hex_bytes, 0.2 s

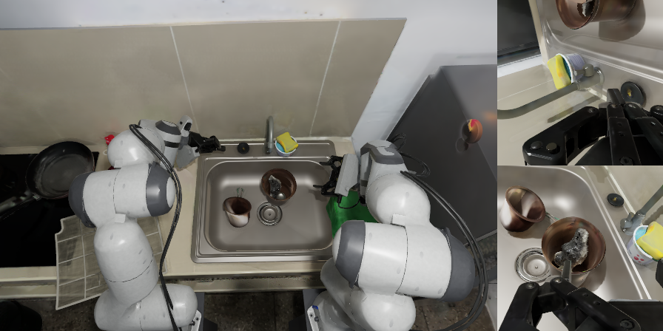R 250 1008 541, -69 59 42, 30 -29 91, 87. L -115 1049 688, 80 58 14, -60 80 9, 1. Camera 1208, -1 87 50, 100 1 0

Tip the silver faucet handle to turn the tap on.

7F88027FB7FE80F801000800800800800800800FEA
